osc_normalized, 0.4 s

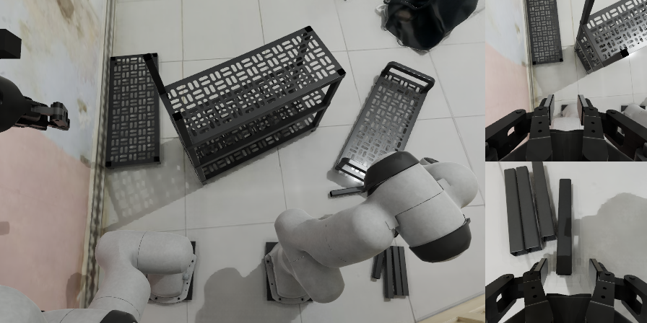R 99 -581 46, -54 18 -82, 31 95 1, 50. L 180 279 747, 28 0 -96, 1 -100 0, 30. Camera -50 -39 1190, 35 0 -94, 1 -100 1

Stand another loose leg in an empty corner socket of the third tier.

[-0.038, 0.010, -0.053, 0.000, 0.000, 0.000, -0.18, 0.000, 0.000, 0.000, 0.000, 0.000, 0.000, 0.30]
